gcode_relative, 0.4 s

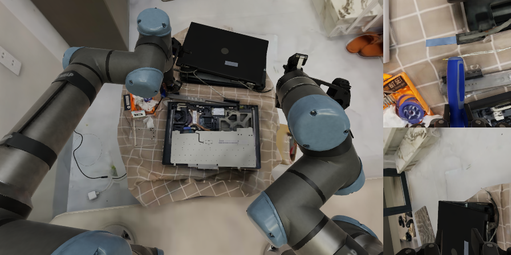R 534 -215 228, 73 -16 -67, -65 13 -74, 38. L 555 151 62, -3 8 -100, -31 -95 -7, 19. Camera 199 5 728, 32 5 -95, 6 -100 -4

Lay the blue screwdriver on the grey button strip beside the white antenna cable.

T1 G91 G1 X0.0 Y0.0 Z0.0 A0.0 B0.0 C0.0 S38.3
T2 G91 G1 X16.3 Y-7.2 Z-17.0 A-0.6 B0.8 C2.7 S0.2
